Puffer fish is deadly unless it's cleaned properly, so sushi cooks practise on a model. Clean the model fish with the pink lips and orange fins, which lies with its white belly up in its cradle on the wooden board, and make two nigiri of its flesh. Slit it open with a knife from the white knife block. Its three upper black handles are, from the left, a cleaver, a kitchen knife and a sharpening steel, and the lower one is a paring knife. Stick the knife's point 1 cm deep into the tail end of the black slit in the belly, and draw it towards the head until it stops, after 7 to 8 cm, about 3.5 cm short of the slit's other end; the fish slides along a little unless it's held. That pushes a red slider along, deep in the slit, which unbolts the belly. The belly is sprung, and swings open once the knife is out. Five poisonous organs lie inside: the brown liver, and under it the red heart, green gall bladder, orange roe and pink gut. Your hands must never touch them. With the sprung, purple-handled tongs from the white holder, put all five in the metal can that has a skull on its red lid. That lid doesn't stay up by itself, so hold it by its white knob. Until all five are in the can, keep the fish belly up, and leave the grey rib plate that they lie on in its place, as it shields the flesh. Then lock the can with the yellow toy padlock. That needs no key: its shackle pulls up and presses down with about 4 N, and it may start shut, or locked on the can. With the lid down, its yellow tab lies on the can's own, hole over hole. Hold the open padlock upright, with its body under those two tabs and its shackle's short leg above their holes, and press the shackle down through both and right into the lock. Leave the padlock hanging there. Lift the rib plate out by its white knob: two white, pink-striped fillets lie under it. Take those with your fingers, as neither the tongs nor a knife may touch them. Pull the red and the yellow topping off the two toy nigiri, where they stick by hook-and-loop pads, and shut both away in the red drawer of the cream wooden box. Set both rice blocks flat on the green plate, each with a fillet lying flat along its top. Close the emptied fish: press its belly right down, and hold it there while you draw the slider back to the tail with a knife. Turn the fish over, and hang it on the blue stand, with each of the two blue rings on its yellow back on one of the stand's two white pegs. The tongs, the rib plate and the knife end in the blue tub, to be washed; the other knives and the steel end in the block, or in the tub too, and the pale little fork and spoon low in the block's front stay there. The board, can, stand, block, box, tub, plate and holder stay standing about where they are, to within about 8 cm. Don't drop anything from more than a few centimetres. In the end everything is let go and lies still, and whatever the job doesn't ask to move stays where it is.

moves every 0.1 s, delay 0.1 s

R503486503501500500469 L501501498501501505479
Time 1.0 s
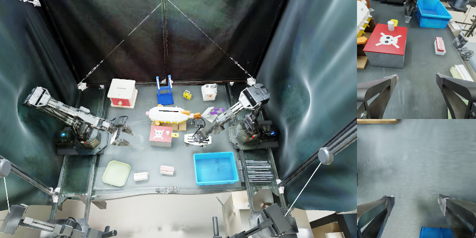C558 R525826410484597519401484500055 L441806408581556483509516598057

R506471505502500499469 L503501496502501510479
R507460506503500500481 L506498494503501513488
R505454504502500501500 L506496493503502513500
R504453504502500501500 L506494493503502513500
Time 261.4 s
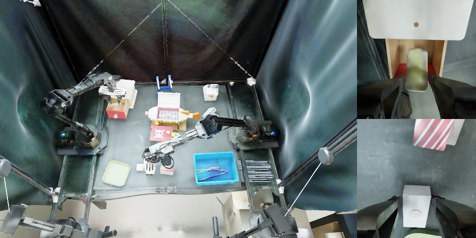C558 R458834378479598499497500600036 L408808471499600497401499511037

L500523503506500500490
R501499498 L501523501507500499490
L502522501508501499490
L502514500505501499490
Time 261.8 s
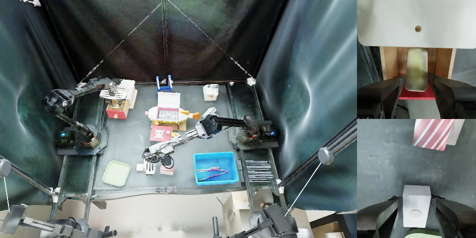C558 R458834378479598499497500600036 L408816472500600505401499510037

R501499498 L502511500505501500490
L501511500504501500490
L501511500505501499490
L500510500504501499490
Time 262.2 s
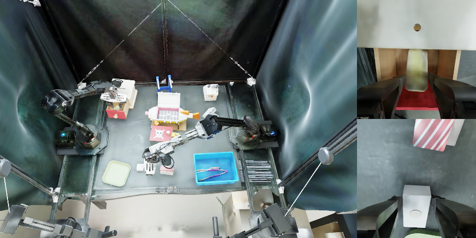C558 R458834378479598499497500600036 L408819472500599510401499511037

L501510500504500499490
L502509500504500500490
L502509500504501500490
L502507499
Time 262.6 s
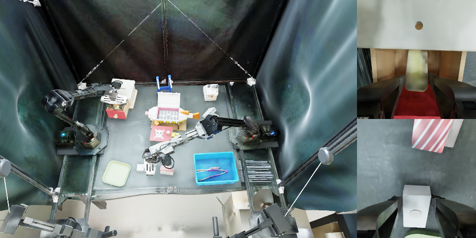C558 R458834378480598499497500600036 L408822473501599515401499510037

L501505498
L500504498
L500503498
L501502499
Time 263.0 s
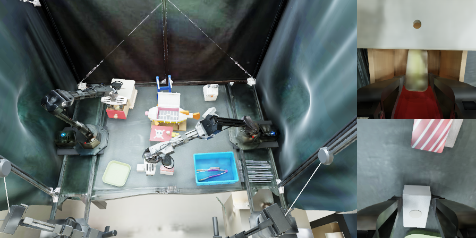C558 R458834378479598499497500600036 L408822473501599516401499511037

L501502498
L501503498
L501502498
L501503498
L501502499
L501502498
L501503498
L501502499
L500503498
L501503498
L501502499
L501503498
L501502498
L501502498
L501503498
L501502498
L501502498
L500503498
L501502498
L500503498
R500501500500500500519 L501502498499500500514
R500500500499500500519 L501502498499500500508
R501501500500500500513 L501503498
L501502499
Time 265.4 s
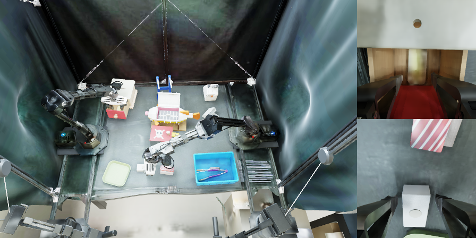C558 R458834377479598499497500600053 L408822473501599516401499511045

L501502499
R502501501 L501502499
R501501502 L501501499
L501501499
L502501499
R502501500 L502501499
hold
R502489501 L501484498495501500500
R501475500 L501466497489501501500
R502465499 L502452497486500500500
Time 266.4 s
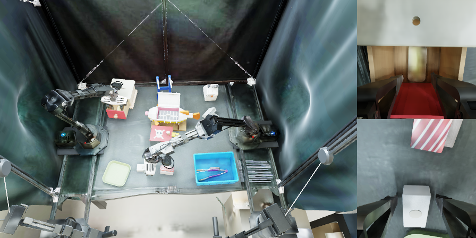C558 R459834378481598500497499600053 L408818471499600509401498512045

R501455498 L503448496487500499500
R515462495499502502505 L512461487493506497514
R529473493499504502505 L519476478499510494514
R535481489499504501500 L524485475503513493508
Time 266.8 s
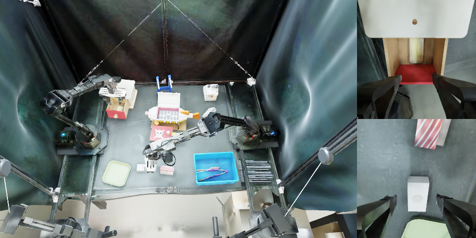C558 R463823378480598500500500600057 L410805467501600498401501516057

R539490489499504501500 L525491473504514493500
R541494491500505500500 L523496471505514493500
R540494492500505500500 L523498471505514493500
R542496492500505500500 L524499471505514493500
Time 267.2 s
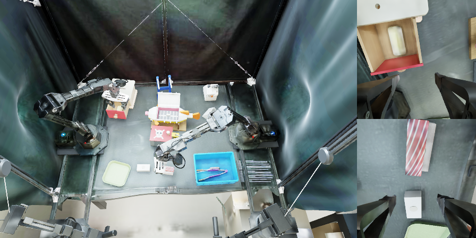C558 R478820374480598502507500600058 L419802456510599503407508535058

R543497492500505500500 L524500470505514493500
R541498492500504500500 L523499471506513493500
R539500494500504500500 L523499470506514493500
R537503494500503500500 L524500468506515492500
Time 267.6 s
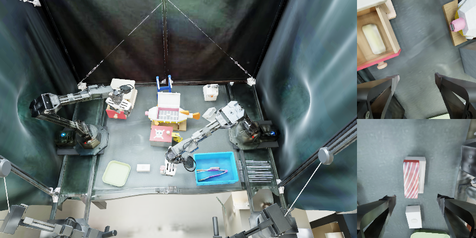C558 R491819372479598503513500599058 L427802446520598507415513550058

R531504496500503499500 L521500473505513493500
R526507498 L522500472505514493500
R524511500 L523501470506514493500
R519512500 L522500473506513493500
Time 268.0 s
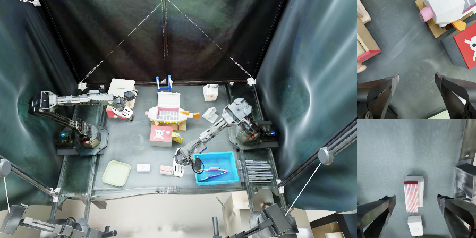C558 R499820371479598503515500599058 L434801437528596509424516563058

R513509499 L522501472506514493500
R507505499 L523503471506515493500
R505504500 L522503473505514494500
R504503500 L522504471505514494500
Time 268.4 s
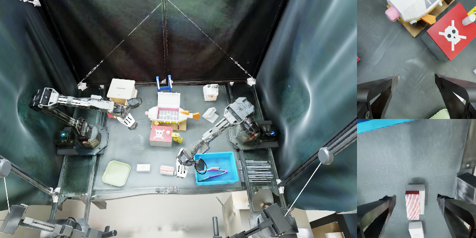C558 R501821371479598503515500599058 L442801426538592509438518576058

R504503500 L524504471506515493500
R503503500 L521505473506514494500
R503503500 L522505471506514494500
R503503499 L524505470506515493500
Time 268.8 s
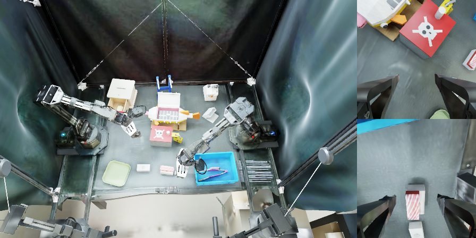C558 R501821371479598503515500599058 L449803417546588509451517585058

R504503500 L522503472505514493500
R503503500 L523503471505514493500
R504503500 L526502469506515492500
R504504500 L524501472505514492500
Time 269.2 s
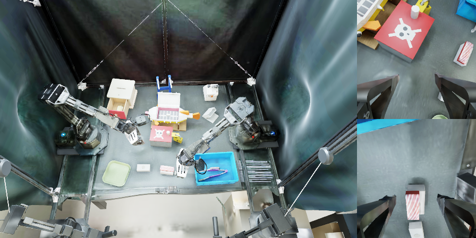C558 R501821371479598503515500599058 L456805407553584507467514593058

R503503500 L524501470505515492500
R504504500 L527502468506516491500
R503503500 L524501470505514492500
R503503500 L524501468505515492500
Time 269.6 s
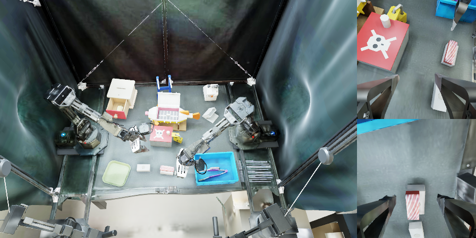C558 R501821371479598503515500599058 L463807397561579502484510598058

R503503500 L526500467505516491500
R503503499 L523500471505514492500
R503503499 L522502469504514492500
R503503500 L522503471504513493500
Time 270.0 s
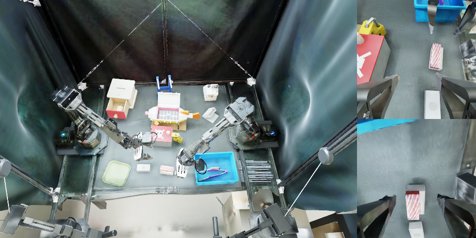C558 R501821371479598503515500599058 L470809388567574497500504600058

R503503499 L520503472504513494500
R503503500 L516501478503509495500
R504504500 L512503484501506496500
R504503500 L510506488501504497500
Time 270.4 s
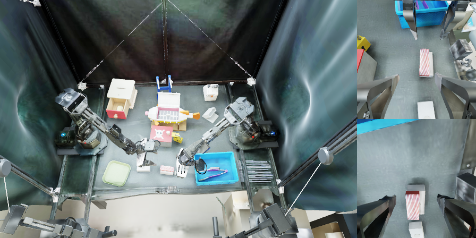C558 R501821371479598503515500599058 L475812381570571492511500599058

R503503500 L508506490501503498500
R504503499 L506505491500503498500
R503503500 L506503491
R504503499 L505501492
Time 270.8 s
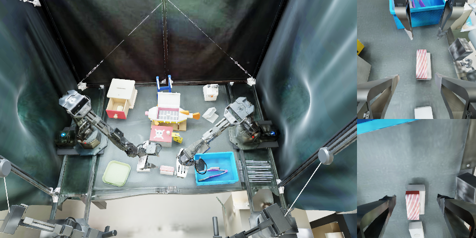C558 R501821371479598503515500599058 L477815379571570491512500599058

R504503499 L505501493
R504503500 L505500492
R503503499 L504500492
R503503499 L504499494
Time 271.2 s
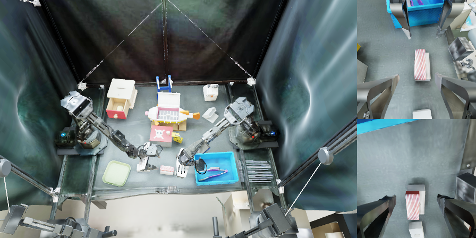C558 R501821371479598503515500599058 L478817378571570491513500599058

R504504500 L503498494
R503503500 L503497496
R503503499 L502495495
R503503500 L502495495
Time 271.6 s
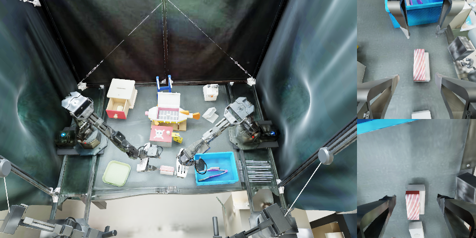C558 R501821371479598503515500599058 L478818378571570491513499599058

R503503500 L502495496
R504503500 L502495496
R503503500 L502496495
R504503499 L502495496
R504503500 L502496496
R504504500 L502496496
R504503499 L502495495
R503503500 L502496496
R503503500 L502495496
R503503500 L502495496
R504503499 L502496496
R503503500 L502495496
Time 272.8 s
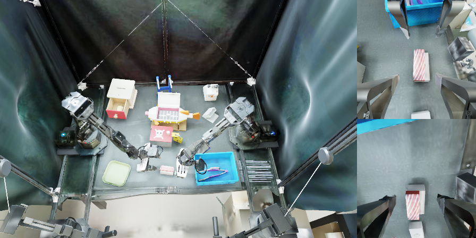C558 R501821371479598503515500599058 L478818378571570491513500599058

R503503500 L502495495
R503503499 L502495496
R503503499 L502495495
R502503500 L502495496
R503503500 L502496496
R503502499 L501496496
R503503499 L501496496
R503503500 L502495496
R503502499 L502495496
R493506500 L507499495500502499500
R484510502 L512504494
R476514503 L514507493
R472515506 L514508495
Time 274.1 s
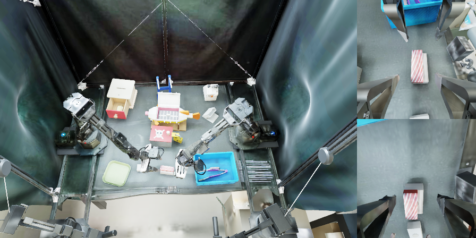C558 R496823371479598503514500599058 L481821376570570490515499599058

R480512506 L511503498
R486513504 L509504499
R490517502 L508506499
R492514501 L506505500
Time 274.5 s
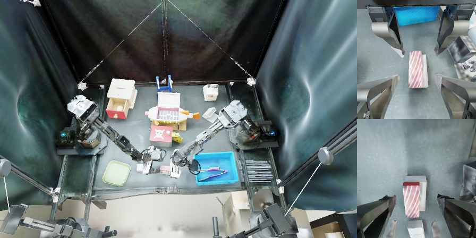C558 R493826372480598503515500599058 L482824375570570490515500599058

R494514501 L507503499
R495513502 L507504500
R497514503 L507504500
R498511503 L506500500
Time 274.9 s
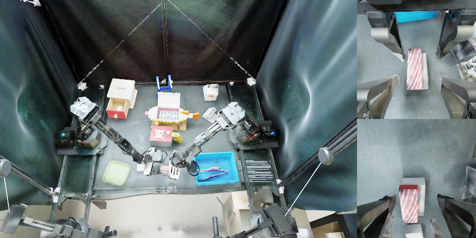C558 R492829371479598502514501599058 L483827375570570490515499599058

R499512504 L505497500
R499513505 L504496500
R500514505 L504495501
R501514505 L504494500
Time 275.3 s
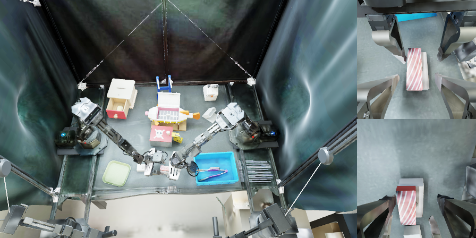C558 R491831371478598502514501599058 L484828375570570489516499599058

R502515505 L504494500
R502514505 L503495500
R502513506 L504494500
R501510505 L504495500
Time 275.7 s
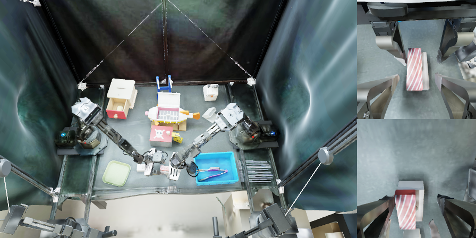C558 R491832371478598502514501599058 L484828375570570489516499599058

R502509505 L503495499
R501508505 L504494500
R502509505 L503494499
R502509505 L504494500
R502510506 L504495500
R501508506 L503495499
R501508505 L503495500
R501508506 L503495500
R502509506 L504494500
R501509505 L503495500
R502509505 L504494500
R502510505501502498500 L503495500
R501508505 L503495500
R502508506 L503495500
R502508505 L503495500
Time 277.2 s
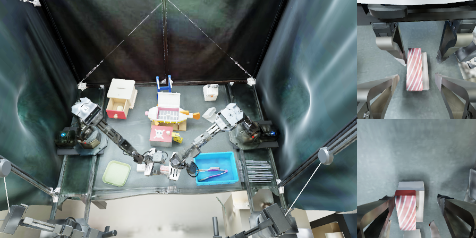C558 R491833371478598502514501599058 L484828375571570489516499599058

R502508505 L503495500
R501509505 L503495500
R501508505 L502496501
R502509505 L502496501
R501508505 L501497501
R502508505 L502497500
R502509505 L501497500
R501508505 L502496500
R502510506 L501497501
R502511508 L501497499
R502512509 L501497499
R502511508 L500498500
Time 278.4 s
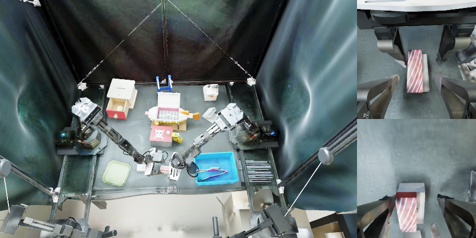C558 R491834372478598502514501599058 L484827375571570490515500599058

R501510507 L501498500
R501508506 L500498500
R502508506 L500498500
R502509505 L500498500
R501508506 L500498500
R501508506 L500498500
R501507506 L501497501
R501508505 L500498500
R501508506 L501497500
R501508506 L500497500
R501508506 L500497500
R502508506 L500498500
R501508505 L500498500
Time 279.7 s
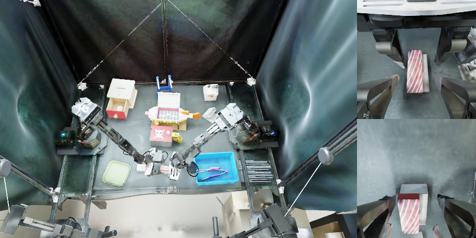C558 R491834372479598502515501599058 L484827375571570489515500599058

R501507505 L500498500
R502506504 L500498500
R501506503 L500498500
R501506504 L500498500
R501506503 L501497500
R501506503 L500497500
R501505503 L500498500
R501506503 L500498499
R501506504 L500498501
R501506504
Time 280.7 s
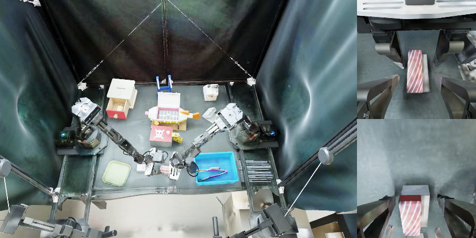C558 R491835373479598503515501599058 L484827375571570490515500599058

R501503503 L500498500
R501503503 L501497500
R501504502 L500498500
R501504502501501499467 L500498500500500499460
R501503501500501500467 L500499500500500500460
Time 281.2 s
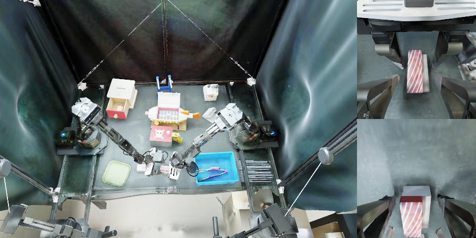C558 R491835373479598503515500599046 L485827375571569490515500599045

R501502501500500500479 L500498500500500500471
R501503502500500499489 L499498499500501500490
R501503502500500499489 L499498498500501500491
R501502502500501499489 L500498498500501499491
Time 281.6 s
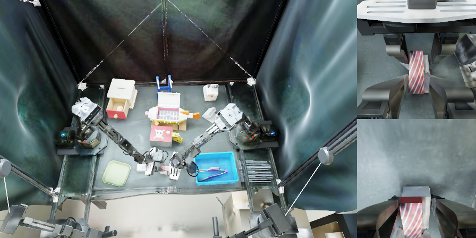C558 R491835373479598503515501599036 L485827376571570490514500599025

R501502503 L499498498500501500491
R501502503 L499499498
R501503503 L499499498
R500502502 L499498498
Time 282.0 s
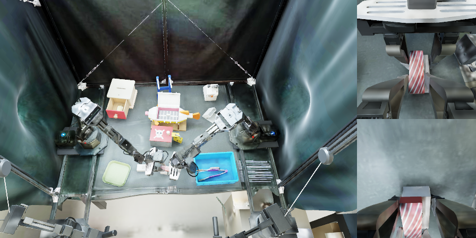C558 R491835373479598503515501599036 L485827376571570490514500599025

R500502502 L499498498
R501502503 L499498497
R501503502 L500498498
R500502502 L499498498
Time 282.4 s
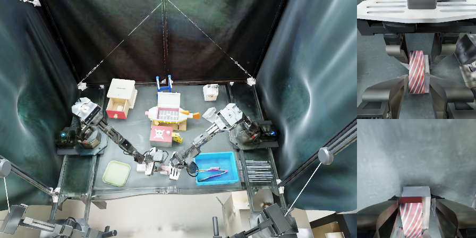C558 R491835373479598503515501599036 L485827376571570490514499599025

R500502503 L500498498
R501503503 L500498498
R501502503 L499498499
R500502503 L500497498
R501502502 L500498498
R501502503 L500498498
R501502502 L500498498
R500502501 L499498498
R500502503 L499498498
R500502503 L499498498
R500502503 L500498499
R500502503 L500497498
R501503502 L499498498
R501503502 L499498498
R500502502 L499498498
R500502502 L500498498
R501502503 L499498498
R501503502 L500498499
R501502502 L499494499500501503490
R501502502 L500491500501500506490
R502502501 L500489496499500506490
R502502499 L501486495498499507490
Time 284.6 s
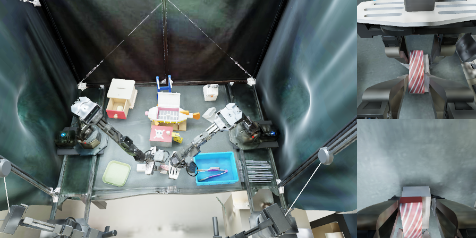C558 R491835374479598503517501599036 L484826377566574492516497599025

R502502499 L500484495498498509490
R502502499 L494477497497497508490
R502502499 L487472499496496507490
R502502499 L480467502496496504490
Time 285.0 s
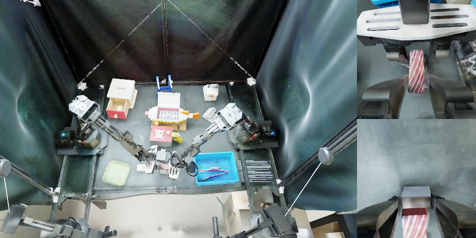C558 R491835374479598503517501599036 L482820376559581492516497599025

R503502499 L475465504497497502490
R502502499 L471472512497493503490
R502502499 L469481519497490504490
R502502499 L471487523497489505490
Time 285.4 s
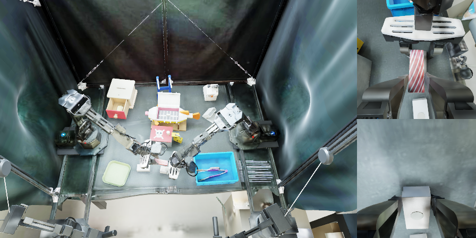C558 R491835374479598503517501599036 L474808380557582494509501600025

R503503500 L472491527496487506490
R502502499 L473494532495485507490
R502502499 L477497531495485507490
R502502499 L477497532495485507490
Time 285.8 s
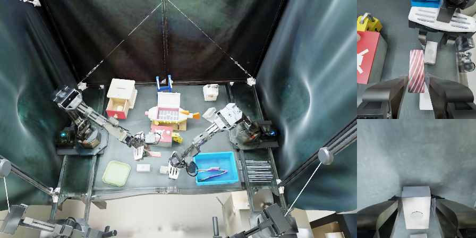C558 R491835374479598503517501599036 L465803390553585498493507600025

R502502499 L475498532495484507490
R502502500 L477499530496485507490
R503503500 L477499531496485507490
R502502498 L475499533496484508490
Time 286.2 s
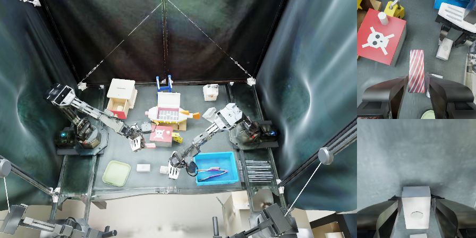C558 R491835374479598503517501599036 L458800400547588502476511596025

R502502500 L477499530496485507490
R502502499 L476500530496485507490
R503503500 L475501531495484508490
R503503500 L477501528496485507490
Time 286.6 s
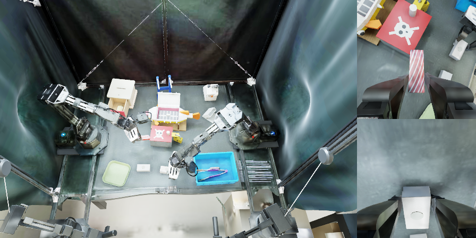C558 R491835374479598503517501599036 L450797411541591505458514590025

R502502499 L476502530496485508490
R502502499 L474503531495485508490
R502502499 L477504529496486508490
R503502499 L477504529496485508490
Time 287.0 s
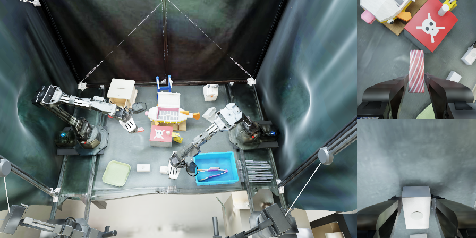C558 R491835374479598503517501599036 L441795423533594507439515578025

R503502500 L475504530495485509490
R502502499 L477505528495486508490
R502502499 L477505529495485508490
R502502500 L476506529495485508490
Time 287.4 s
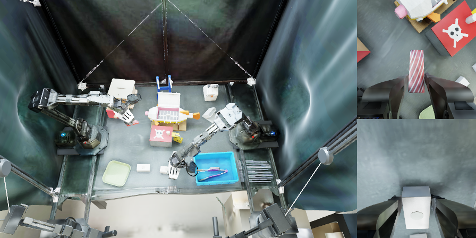C558 R491835374479598503517501599036 L434795434525597507426514565025

R502502499 L478506527495487508490
R502502500 L478505528495486508490
R503503500 L477505530494485508490
R503503500 L480505528495486507490
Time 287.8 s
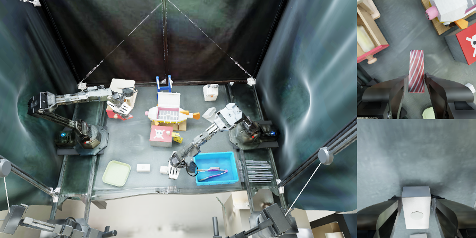C558 R491835374479598503517501599036 L426795443517598506416511553025

R502502499 L480504529495485506490
R502502498 L479504530494485507490
R502502499 L481503528494486507490
R503502499 L481503530494485507490
